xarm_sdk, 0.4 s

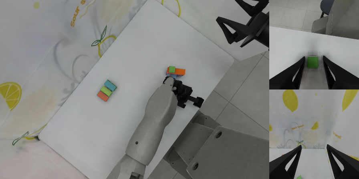R 354 -328 437, 99 1 -11, 1 -100 0, 74. L 198 -147 17, -58 -9 -81, -16 99 1, 53. Camera 406 17 839, 4 -6 -100, -79 -61 0
right.set_servo_cartesian([354.4, -328.5, 436.6, -179.9, -84.0, 0.7])
right.set_gripper_position(703)
left.set_servo_cartesian([198.0, -147.3, 17.4, 179.6, -35.6, -170.6])
left.set_gripper_position(498)

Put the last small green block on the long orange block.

right.set_servo_cartesian([354.5, -328.5, 436.8, -179.9, -84.0, 0.7])
right.set_gripper_position(708)
left.set_servo_cartesian([198.6, -149.3, 17.2, 180.1, -35.5, -170.7])
left.set_gripper_position(0)
